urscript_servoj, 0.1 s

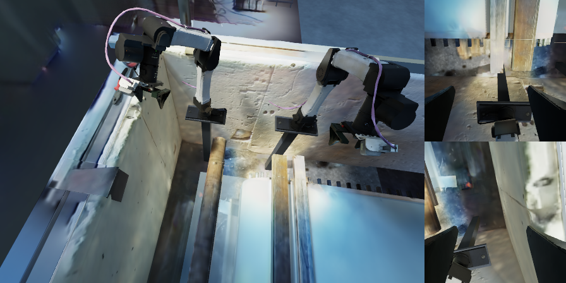R joints -44 83 115 -89 -16 -28, 216 -414 960, 56 -16 -81, -21 -98 5, 82. L joints 11 86 111 -88 4 9, 272 294 928, 46 1 -89, 1 -100 -1, 87. Camera 664 -124 1549, -48 -6 -88, -14 99 1
servoj([-0.7594, 1.4515, 1.9994, -1.5541, -0.2804, -0.4898]) # right
rq_move(14) # right
servoj([0.1906, 1.5003, 1.9411, -1.5440, 0.0736, 0.1610]) # left
rq_move(0) # left

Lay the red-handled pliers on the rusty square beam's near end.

servoj([-0.9570, 1.4175, 2.0089, -1.5097, -0.4345, -0.6198]) # right
rq_move(21) # right
